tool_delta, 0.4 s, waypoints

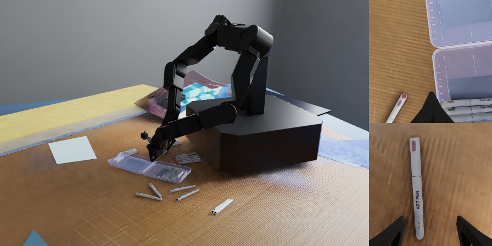R -123 851 1915, -25 87 -42, -87 -1 50, 59. L -161 776 1598, -37 91 18, 53 5 85, 0. Camera 881, 0 34 94, 100 0 0

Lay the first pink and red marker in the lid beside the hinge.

R511484510503504498501 L500500500
